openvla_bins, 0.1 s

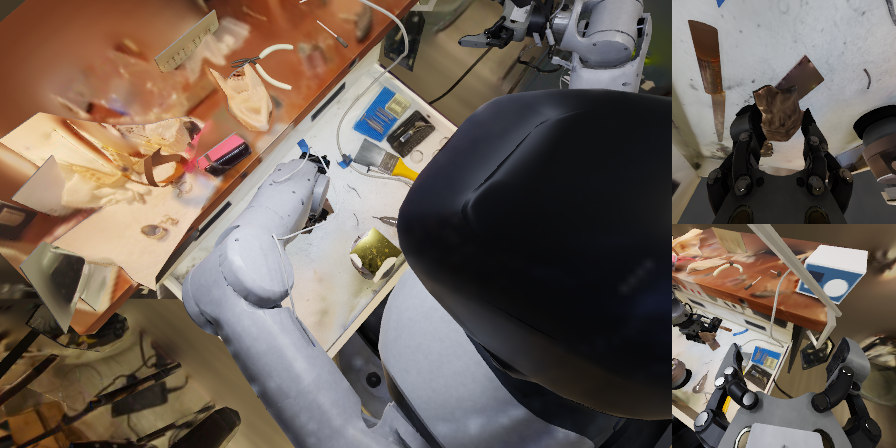R 244 -396 806, -91 -28 30, 33 -93 13, 121. L -68 -22 1051, 0 18 98, 95 31 -5, 48. Camera 1073, 0 -18 -98

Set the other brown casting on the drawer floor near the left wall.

128 128 128 128 128 128 255 128 127 124 128 128 128 10
